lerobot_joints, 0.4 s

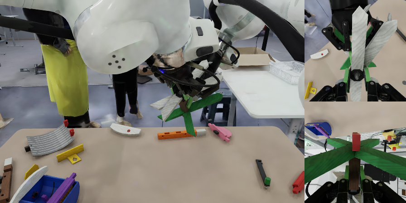R joints 40 24 -35 -76 51 64 40, 484 -98 288, -57 49 -66, -51 -84 -19, 21. L joints -30 -7 -23 -112 29 136 -29, 440 -82 336, 61 -22 -76, -56 -80 -22, 29. Camera -90 -28 567, 90 3 -44, 3 -100 -2
{"right_j1.pos": 39.6, "right_j2.pos": 24.4, "right_j3.pos": -34.7, "right_j4.pos": -76.0, "right_j5.pos": 50.9, "right_j6.pos": 63.8, "right_j7.pos": 40.5, "right_grip.pos": 24, "left_j1.pos": -29.9, "left_j2.pos": -6.6, "left_j3.pos": -22.7, "left_j4.pos": -112.0, "left_j5.pos": 29.2, "left_j6.pos": 136.5, "left_j7.pos": -29.0, "left_grip.pos": 34}

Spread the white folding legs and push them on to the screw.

{"right_j1.pos": 39.7, "right_j2.pos": 24.4, "right_j3.pos": -34.7, "right_j4.pos": -76.0, "right_j5.pos": 50.9, "right_j6.pos": 63.8, "right_j7.pos": 40.5, "right_grip.pos": 0, "left_j1.pos": -29.1, "left_j2.pos": -6.9, "left_j3.pos": -23.3, "left_j4.pos": -112.2, "left_j5.pos": 28.4, "left_j6.pos": 136.6, "left_j7.pos": -42.0, "left_grip.pos": 0}
